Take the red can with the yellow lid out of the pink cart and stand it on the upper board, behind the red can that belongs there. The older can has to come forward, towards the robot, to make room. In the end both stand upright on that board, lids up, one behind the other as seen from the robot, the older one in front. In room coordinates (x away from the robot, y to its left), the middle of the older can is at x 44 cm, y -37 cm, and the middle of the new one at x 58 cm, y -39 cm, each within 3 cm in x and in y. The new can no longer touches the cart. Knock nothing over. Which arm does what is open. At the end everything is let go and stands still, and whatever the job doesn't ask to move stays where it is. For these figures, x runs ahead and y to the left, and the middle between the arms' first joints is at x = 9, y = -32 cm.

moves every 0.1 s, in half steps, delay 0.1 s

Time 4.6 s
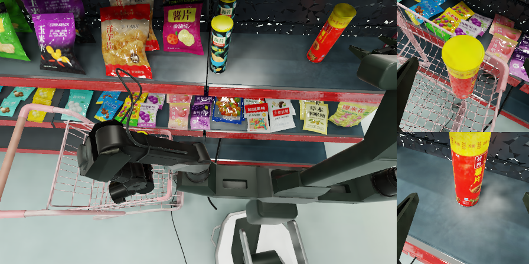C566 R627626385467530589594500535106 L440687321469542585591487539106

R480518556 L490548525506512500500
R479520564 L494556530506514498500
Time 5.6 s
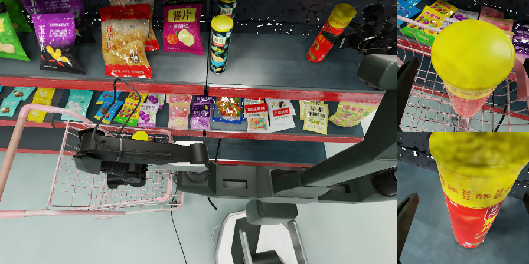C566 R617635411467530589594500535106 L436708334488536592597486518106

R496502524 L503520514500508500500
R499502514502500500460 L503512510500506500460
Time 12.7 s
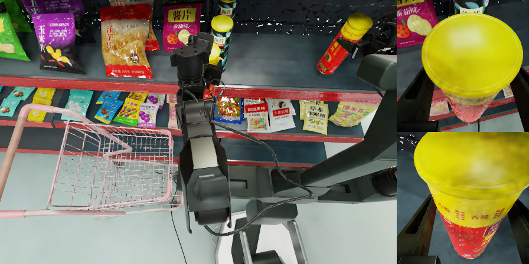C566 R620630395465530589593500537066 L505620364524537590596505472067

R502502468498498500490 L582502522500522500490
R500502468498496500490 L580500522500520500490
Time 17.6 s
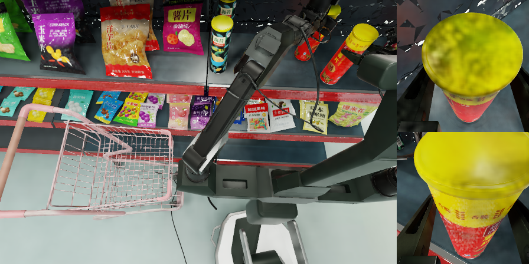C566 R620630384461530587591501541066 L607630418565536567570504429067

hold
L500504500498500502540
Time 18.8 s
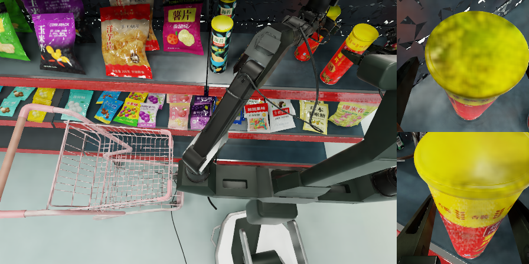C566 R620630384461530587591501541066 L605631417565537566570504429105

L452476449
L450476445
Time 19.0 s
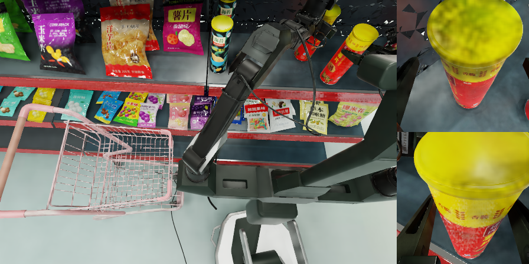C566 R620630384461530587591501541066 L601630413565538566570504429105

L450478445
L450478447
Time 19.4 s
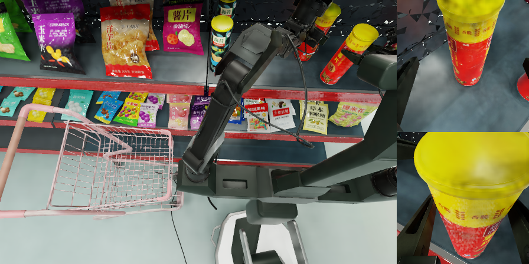C566 R620630384461530587591501541066 L592628404565538566570505429105

R472500500498490500490 L450474447
R450500504500486500490 L452474447
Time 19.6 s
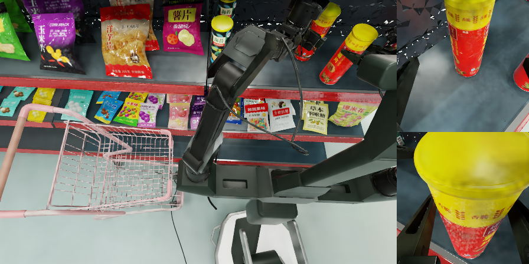C566 R619630384459530586591501542066 L587626399565538566570505429105

R434502505500482500490 L452474447
R426502505500480500490 L452472449
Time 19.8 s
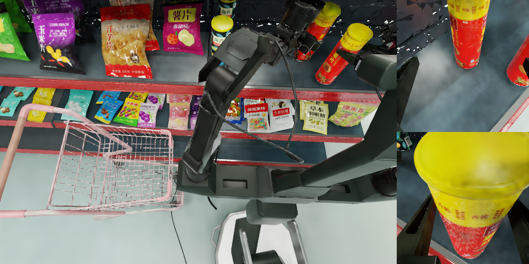C566 R614630384455530584588501547066 L583625394565538566570505429105

R426502505500480500490 L454470449
R452502503500488500490 L469478466
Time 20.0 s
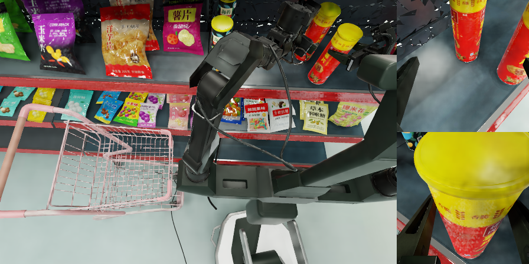C566 R607630384450530581585502552066 L578623390565537567570505429105

R464506503500494500490 L474482470
R468508502500496500490 L476486470
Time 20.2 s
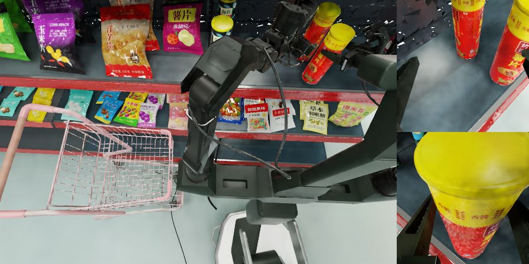C566 R603631385447530579583502556066 L575620387565536567571505429105

R464508503 L474486468
R476506502 L482484477
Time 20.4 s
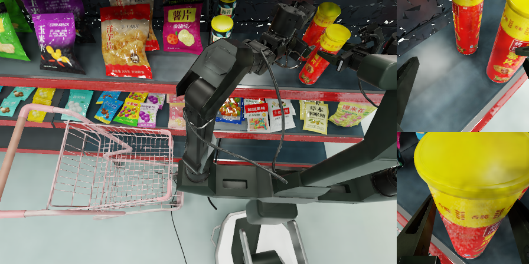C566 R600632385446530578582501557066 L573620384565537567571505429105

R486506501 L487488481
R492506503 L489492483
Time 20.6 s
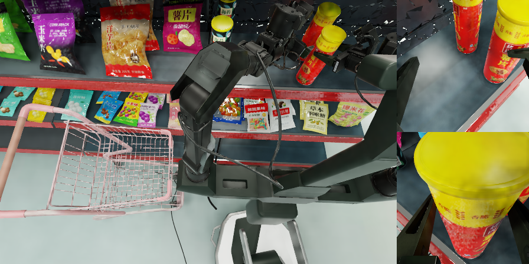C566 R598632385445530578582501557066 L571618383565536567571505429105

R492510503 L489494483
R492512501 L489492483
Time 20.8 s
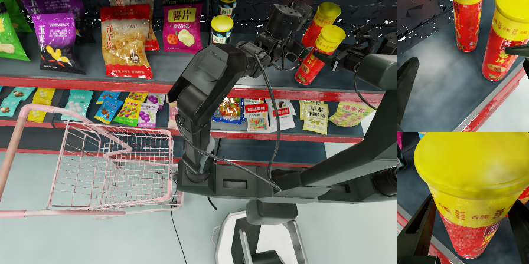C566 R597632385445529578582501557066 L570618381565537567571505429105

R494510500 L491492487
R496512500 L495494490
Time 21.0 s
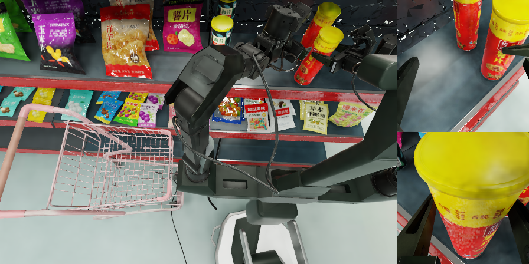C566 R596633385445530578582501557066 L568617380565537567571505429105

R496516500 L500498494
R496518498 L502500496
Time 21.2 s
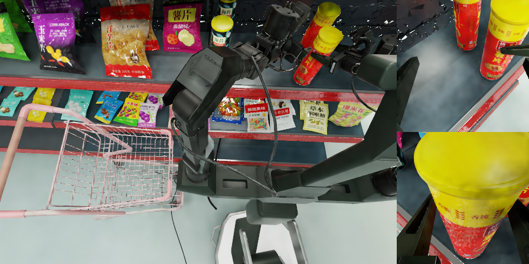C566 R596634385445529578582501557066 L568617380565536567571505429105

R498514500 L502500498
R500506500
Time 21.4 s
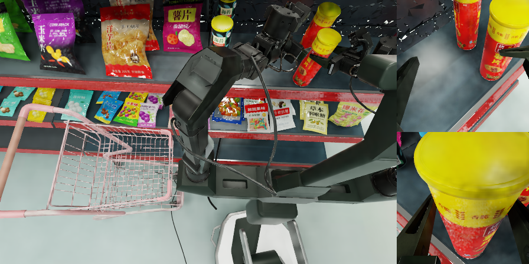C566 R596636385445530578582501557066 L568617380565536567571505429105

L502500498
L502500498
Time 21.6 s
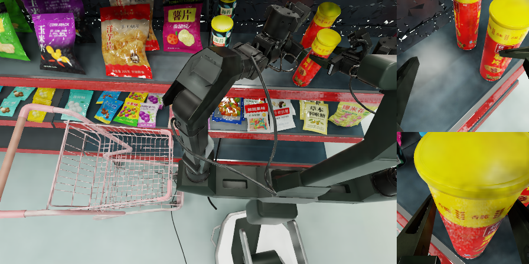C566 R596636385445529578582501557066 L568617379565536567571505429105

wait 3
R500502500500498500540
R500502500500498500540
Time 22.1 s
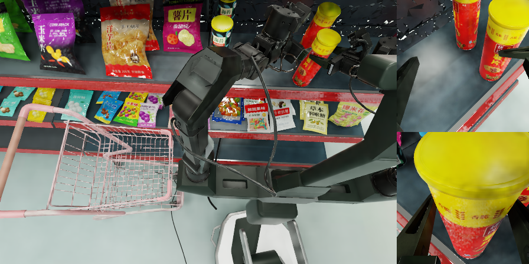C566 R596636385445529578582501557069 L568617379565536567570505429105

R500504500500500498534
R502506500498500498514
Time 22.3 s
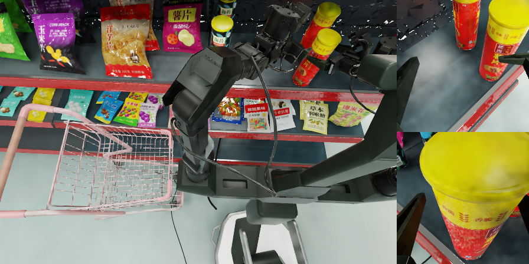C566 R595635385444529578582502558097 L568617379565536567570505429105

R500504500
R500504500
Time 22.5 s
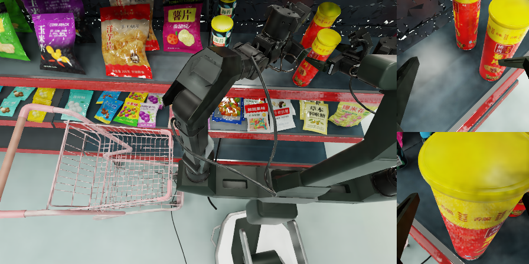C566 R596635385445529578582502558105 L568617379565536567570505429105

hold
hold
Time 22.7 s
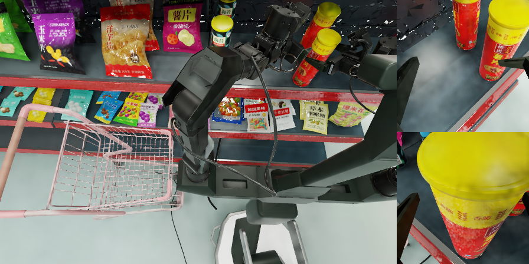C566 R596636385445529578582502558105 L568617379565536567570505429105

R511494483
R524488468
R533476454
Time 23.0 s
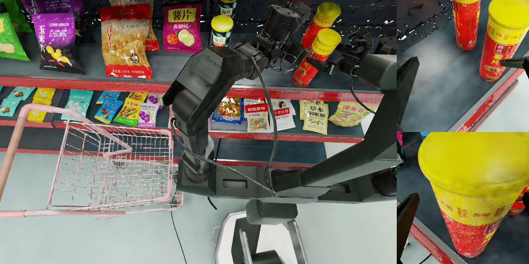C566 R597635384445529578582502558105 L568617379565536567570505429105

R536472447
R536468447
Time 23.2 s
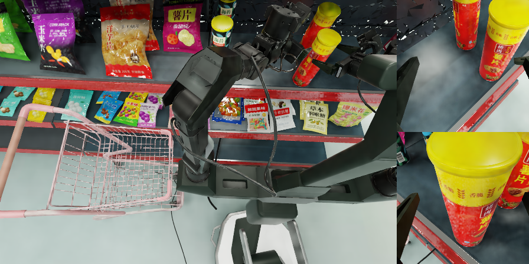C566 R600633379445529578582502558105 L568617379565536567570505429105

R532464448
R530460450
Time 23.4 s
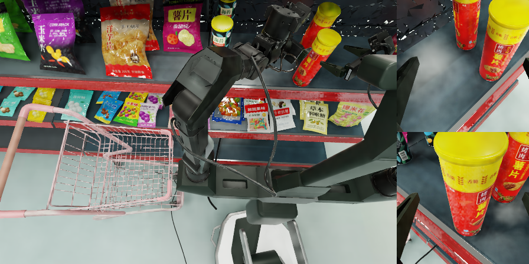C566 R604629375445529578582501558105 L568617379565536567570505429105

R529458452
R525460460
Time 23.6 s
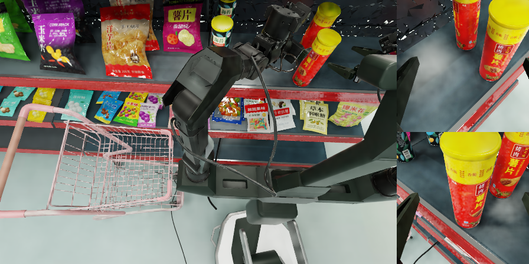C566 R607626370445530578582501558105 L568617379565536567570505429105

R520462467
R511476481
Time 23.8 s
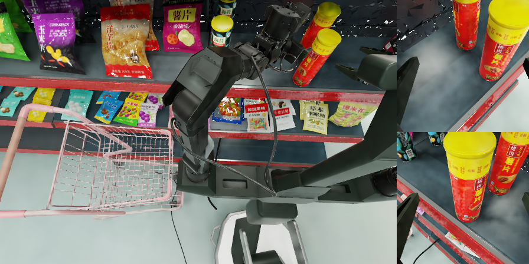C566 R609623366445530578582501558105 L568617379565536567570505429105

R501490492
hold
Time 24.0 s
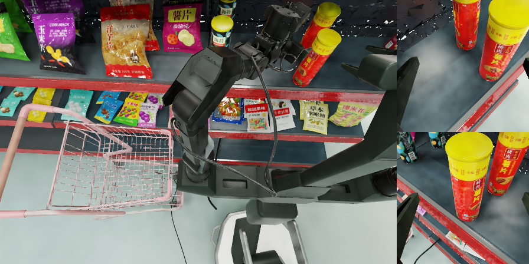C566 R611620365445529578582501558105 L568617379565536567570505429105

hold
hold
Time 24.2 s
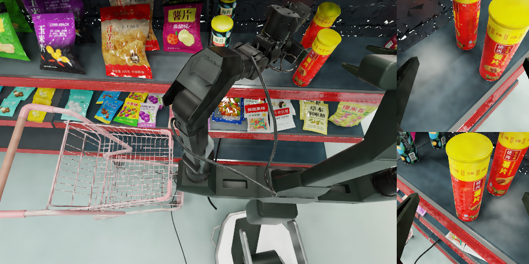C566 R611620365444529578582501558105 L568617379565536567570505429105

hold
hold
hold
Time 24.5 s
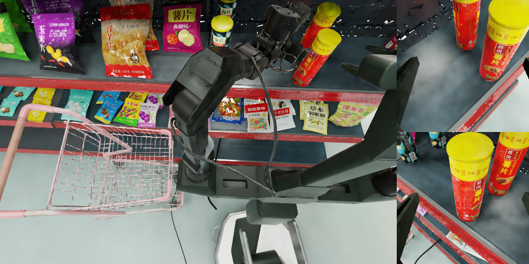C566 R610620365444529578582501558105 L568617379565536567570505429105

hold
hold
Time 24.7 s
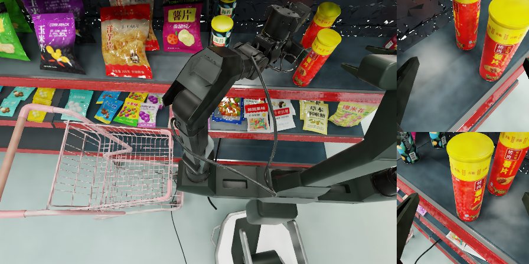C566 R610620365444529578582502558105 L568617379565536567570505429105

hold
hold
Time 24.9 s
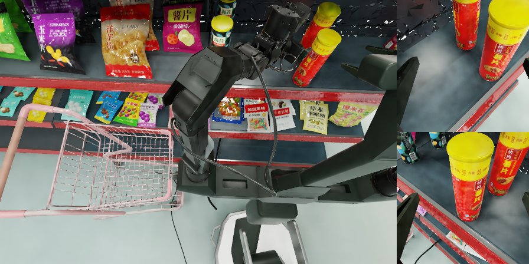C566 R610620365444529578582502558105 L568617379565536567570505429105

hold
hold
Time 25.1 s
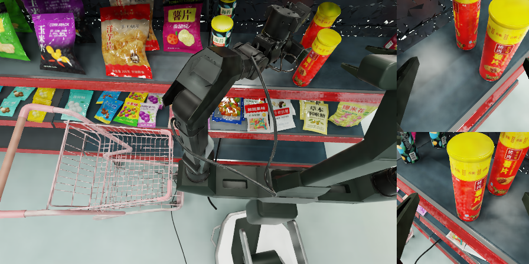C566 R610620365444529578582502558105 L568617379565536567570505429105

hold
hold
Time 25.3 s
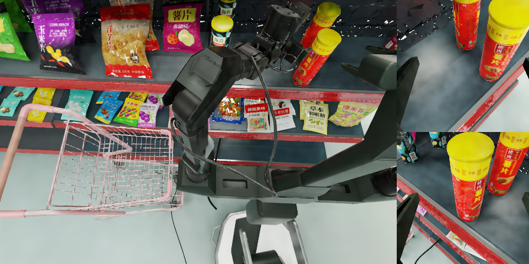C566 R610620365444529578582502558105 L568617379565536567570505429105

done
